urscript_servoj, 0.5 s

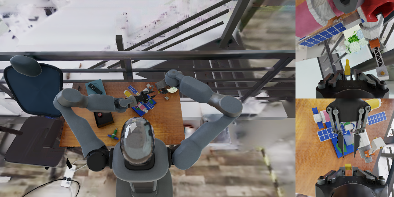R joints 61 43 -87 103 28 -23 -60, 512 -140 250, 26 19 -95, 88 36 31, 15. L joints 124 59 -68 -114 100 19 18, 502 -105 242, 48 -82 -32, 86 38 34, 26. Camera -157 -35 1370, 48 -1 -88, -2 -100 0
servoj([1.0639, 0.7419, -1.5181, 1.7951, 0.4814, -0.4097, -1.0427]) # right
rq_move(217) # right
servoj([2.1705, 1.0343, -1.1948, -1.9898, 1.7525, 0.3368, 0.3066]) # left
rq_move(191) # left

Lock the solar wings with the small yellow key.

servoj([1.0527, 0.7865, -1.5141, 1.7789, 0.4884, -0.4207, -1.0480]) # right
rq_move(255) # right
servoj([2.1251, 0.9988, -1.1815, -2.0468, 1.7620, 0.3021, 0.3082]) # left
rq_move(188) # left
